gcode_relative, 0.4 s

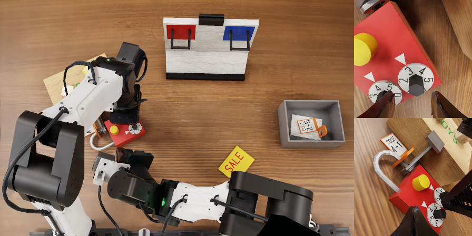R 218 169 78, 73 47 -50, 68 -41 61, 0. L 323 151 58, 2 -1 -100, 100 -7 2, 31. Camera 12 24 910, 33 0 -94, -2 -100 -1

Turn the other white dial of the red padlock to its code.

T2 G91 G1 X-0.3 Y0.1 Z-0.1 A0.0 B0.0 C0.0 S31.4
